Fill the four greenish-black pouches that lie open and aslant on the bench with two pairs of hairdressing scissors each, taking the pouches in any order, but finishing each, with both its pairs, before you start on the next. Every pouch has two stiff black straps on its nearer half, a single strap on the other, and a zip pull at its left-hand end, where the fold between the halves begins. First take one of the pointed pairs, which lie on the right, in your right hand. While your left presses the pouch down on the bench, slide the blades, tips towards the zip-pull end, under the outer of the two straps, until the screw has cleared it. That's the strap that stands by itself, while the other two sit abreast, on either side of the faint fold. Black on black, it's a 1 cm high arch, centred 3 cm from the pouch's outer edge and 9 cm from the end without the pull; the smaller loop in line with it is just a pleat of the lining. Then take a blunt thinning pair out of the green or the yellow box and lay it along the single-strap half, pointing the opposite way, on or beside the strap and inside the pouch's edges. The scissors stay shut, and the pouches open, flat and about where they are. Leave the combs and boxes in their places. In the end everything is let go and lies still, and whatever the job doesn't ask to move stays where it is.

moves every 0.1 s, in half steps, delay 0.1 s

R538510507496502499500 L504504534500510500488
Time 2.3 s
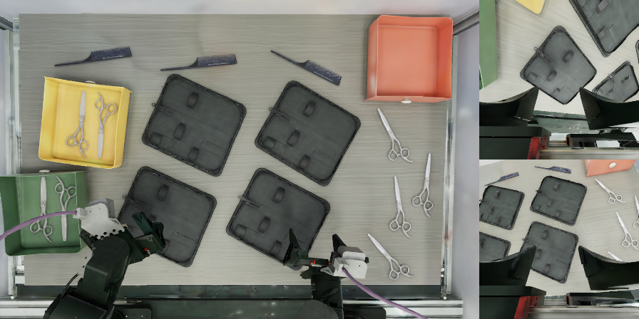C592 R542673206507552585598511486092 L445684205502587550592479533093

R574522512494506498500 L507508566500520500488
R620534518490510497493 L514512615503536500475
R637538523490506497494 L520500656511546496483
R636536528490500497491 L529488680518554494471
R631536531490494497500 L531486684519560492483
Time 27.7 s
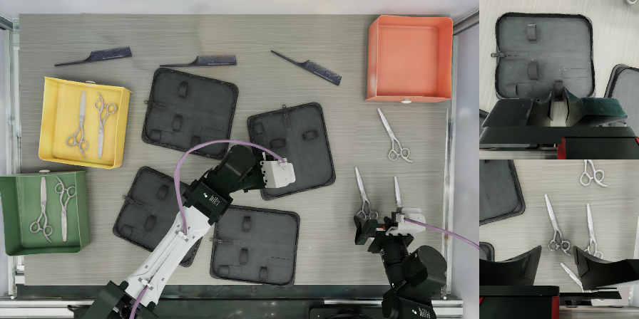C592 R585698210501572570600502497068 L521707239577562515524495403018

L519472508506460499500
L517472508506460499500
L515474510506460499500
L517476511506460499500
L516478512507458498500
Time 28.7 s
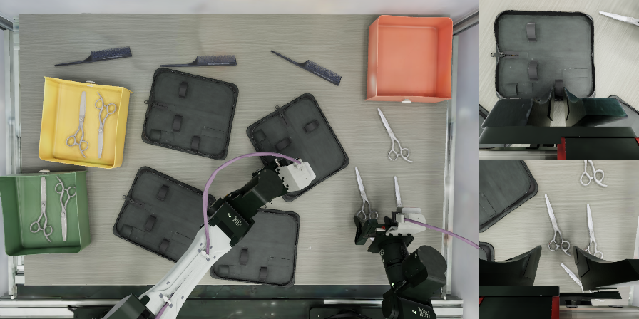C592 R585698210501572570600502497068 L530707237566564539553496416018

L530490523508458496500
L527492524508458496500
L527494521507460498500
L528494519507460498500
L528496517506460499500
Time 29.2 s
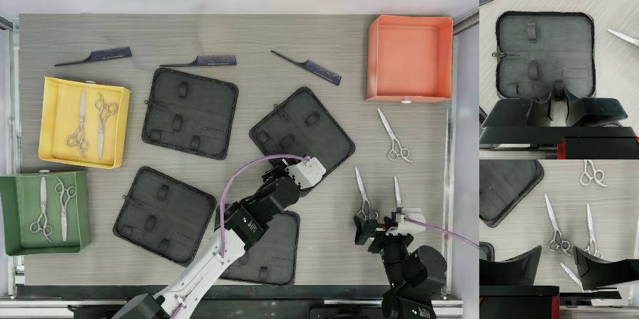C592 R585698210501572570600502497068 L536707240559563551567497426018

L526496513506460499500
L524498511504460501500
L523500510504460501500
L521500512504460501500
L519500512504460501500
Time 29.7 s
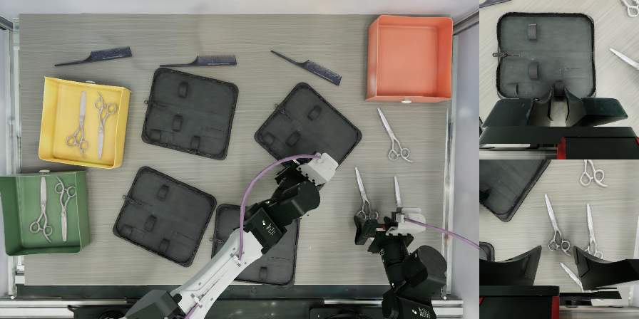C592 R585698210501572570600502497068 L542707242550562560578497438018

L508502509504468501500
L498502506503476502500
L492502501503482502500
L492502501503484502500
L492502501503484502500
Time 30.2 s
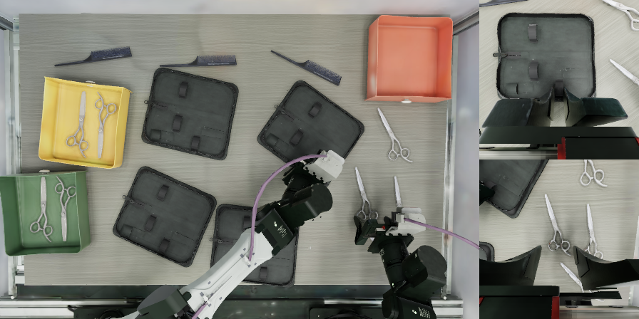C592 R585698210501572570600502497068 L545707243545562564583498444018

L492502501503486502500
L492500501503488502500
L492502501503490502500
L493500502503494502500
L493500505
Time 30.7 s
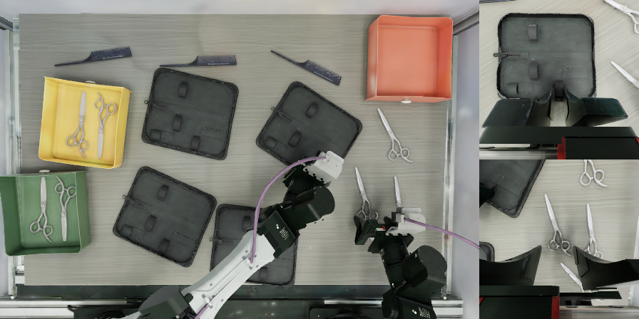C592 R585698210501572570600502497068 L545707242542562567586498448018

L493500505
L495500503
L495500503
L495502503
L495500503
L495502503
L495502503
L495502503
L495502503
L496502502502500501514
hold
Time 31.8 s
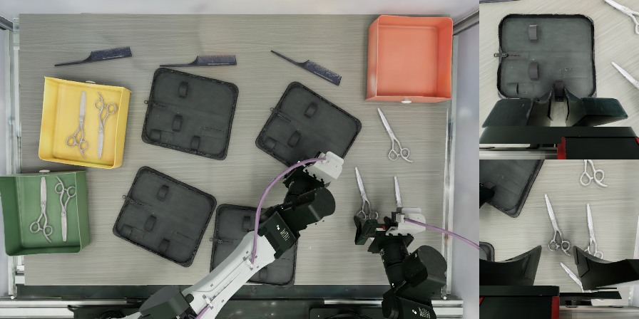C592 R585698210501572570600502497068 L544707243541561568586499449019

hold
L505502494494504498491
L506502492494504498490
L506502492494504498493
L505502491
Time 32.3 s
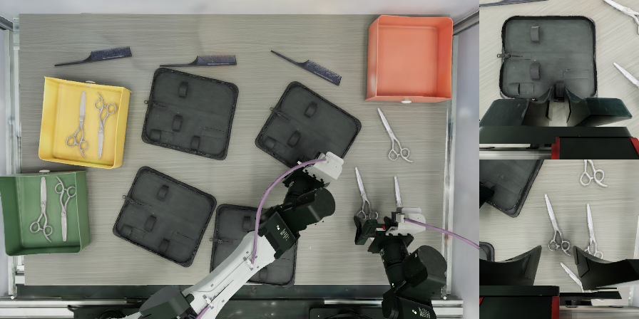C592 R585698210501572570600502497068 L544707243540560569587500450022

L503502492
L502502494
L502502494496502499521
L502502494496502499521
L503502492496502499516
L506502492
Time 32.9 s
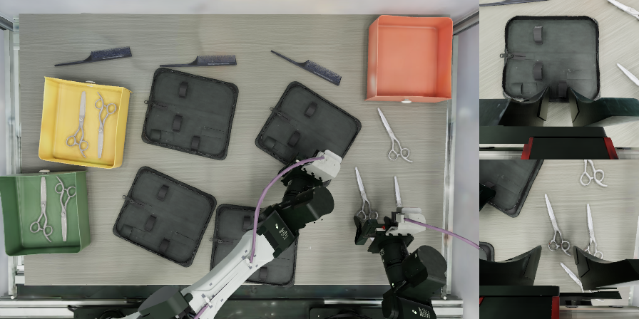C592 R585698210501572570600502497068 L543707244539561569587501451042

L508502493
L508502493
L508502493
L503484490
L499466489
L492444484
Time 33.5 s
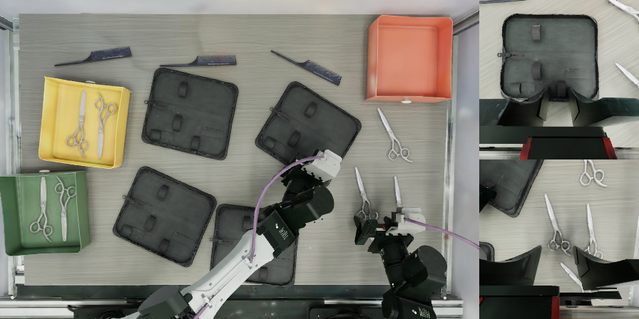C592 R585698210501572570600502497068 L543707243540561568587499450042

L487422477
L469390458502498501500
L458360444503494500500
L439368422500484500500
L430386407496474502500
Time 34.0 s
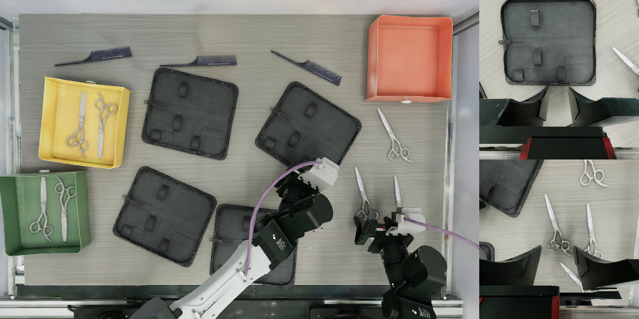C592 R585698210501572570600502497068 L538701234538569562586499448042

L413426397489466507506
L401462392485460513506
L393482391480456515507
L389482395482456514500
L390474397483454512500
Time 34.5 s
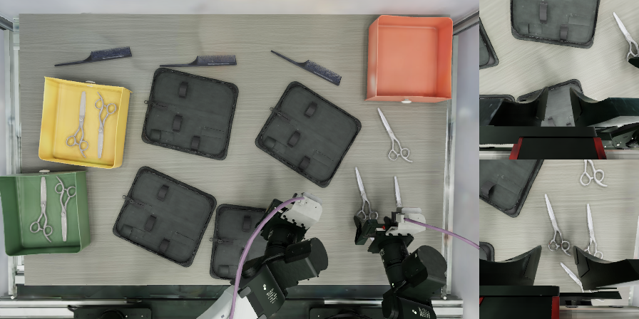C592 R585698210501572570600502497068 L523693208523582553593498463050

L393466396484456510500
L398472400484456508505
L400484401485460506505
L420514430491468505500
L445538454496476502500
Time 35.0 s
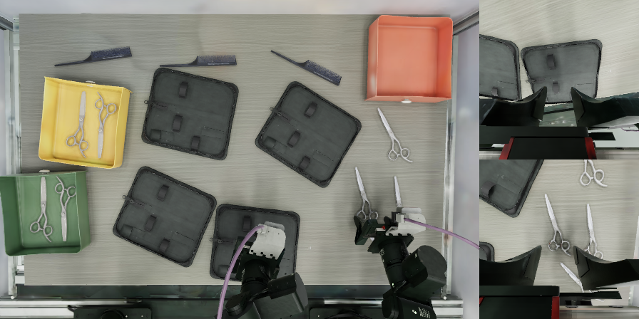C592 R585698210501572570600502497068 L506692186507591541599500483055

L474556485503484500500
L492566504508490496500
L509550515513494493500
L515542520513498493500
L514536521514498495500
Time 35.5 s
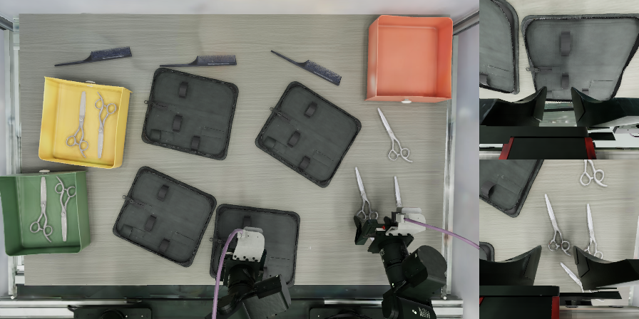C592 R585698210501572570600502497068 L501702182503593538599501490055

L511534519514500495500
L506524518512500497500
L505514517512500497500
L505506517513500500500
L504504518513500500500
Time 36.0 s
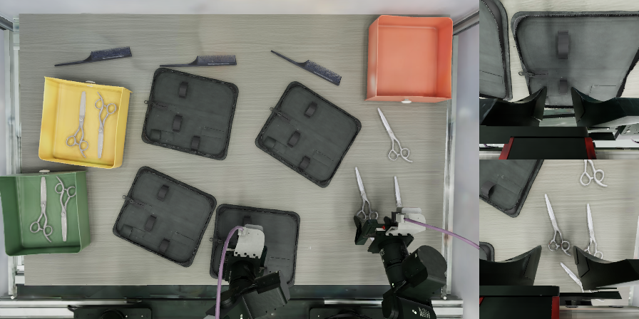C592 R585698210501572570600502497068 L502706182505592538599499490055

L500504516512500501500
L500504516512500501500
L498502516512500501500
L496502515510500503500
L494500511508500503500
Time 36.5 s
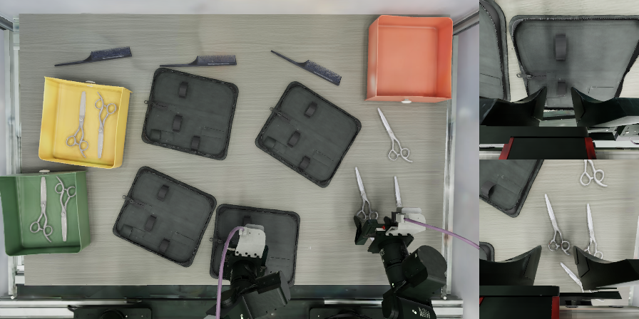C592 R585698210501572570600502497068 L503707183505591541599499490055

L497498508
L498498503
hold
hold
hold
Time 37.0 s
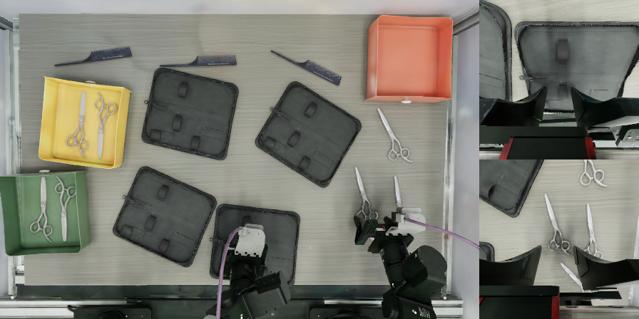C592 R585698210501572570600502497068 L503707184504590543600500491055

hold
L504502495498500499494
L511504493498500499494
L515506491497502500492
L517508491
L517502495497500498489
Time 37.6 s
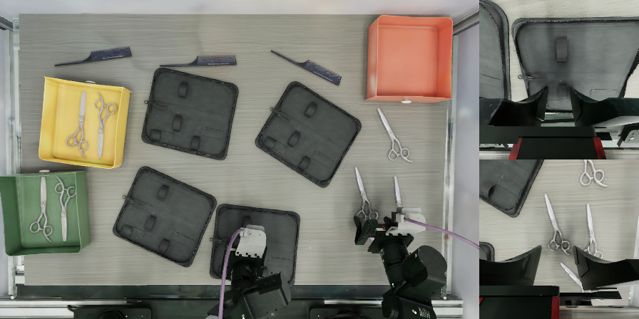C592 R585698210501572570600502497068 L503708183504590543599501489046

L515500497497498498491
L512500497497498498494
L507500498
L507500498
L507500498
L507500498497498498494
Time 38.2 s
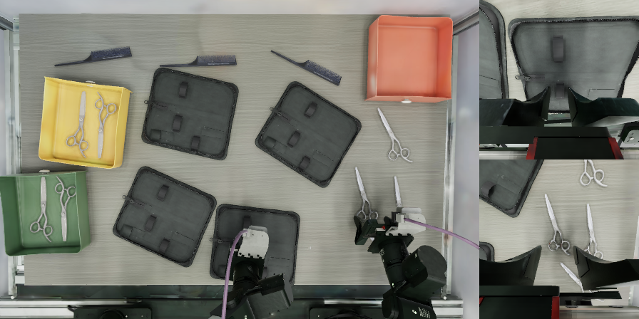C592 R585698210501572570600502497068 L504708183504590543599501489038

L507500498497498498494
L506500499498498496487
L501500498498498499487
L498500499498500499487
L497500500500500500487
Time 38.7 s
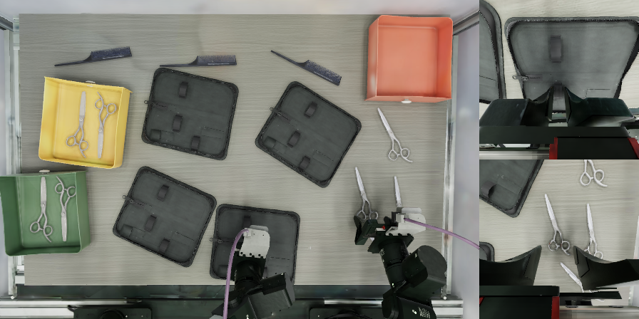C592 R585698210501572570600502497068 L505708183505590542599500490021

L498500499500500500488
L500500500500500500490
L500500500500500500494
L500500500500500500494
L500500500500500500494
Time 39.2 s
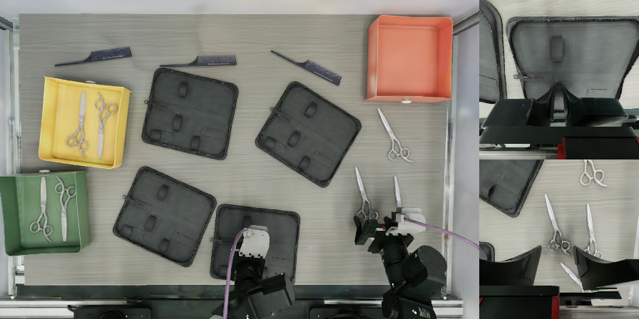C592 R585698210501572570600502497068 L505708183504590542599500490018

L500500500500500500504
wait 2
L500490500
L500482500
L507482511500506500500
L514482521498510499500
L524482531500516497500
L530484539501520498500
L530484549502520497500
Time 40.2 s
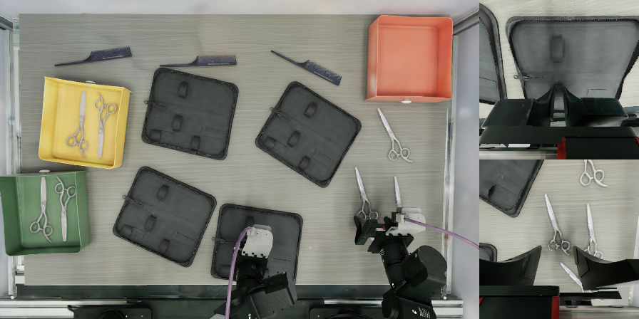C592 R585698210501572570600502497068 L506707183505591541599500486018

L533484551502522497500
L532484550504522495500
L533484551504524495500
L536484551505524494500
L538484552505524494500
